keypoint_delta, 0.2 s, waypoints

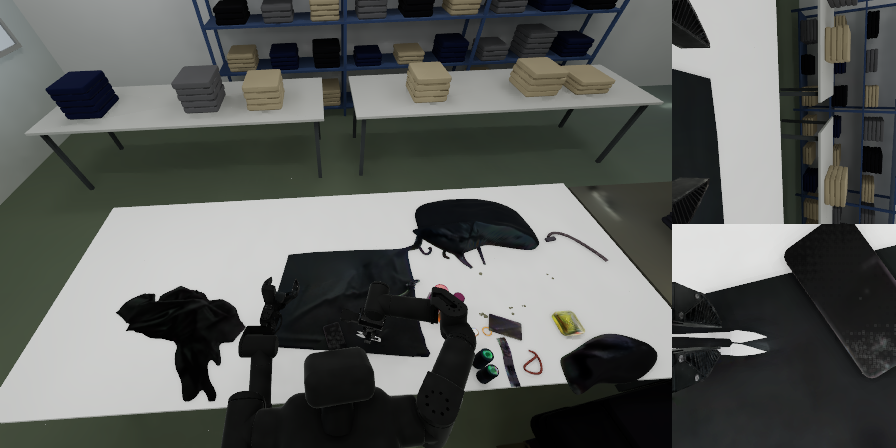R 118 1296 445, 0 100 0, 29 0 96, 20. L -252 1111 644, 12 24 96, 99 -3 -12, 108. Camera 1350, -2 76 65, 100 2 0

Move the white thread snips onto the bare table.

R499500499503500516495500486
